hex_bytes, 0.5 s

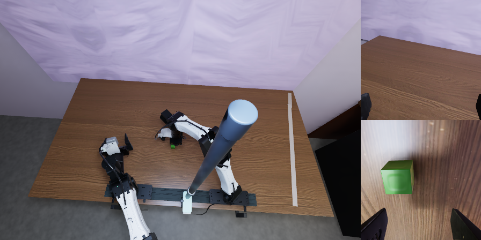R -2 953 393, 0 100 -1, 6 1 100, 54. L -300 803 340, -23 11 97, 97 -7 24, 96. Camera 1009, 2 87 49, 100 -2 0

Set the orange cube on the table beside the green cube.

57A9EF7938287D280B420800800800800800800000
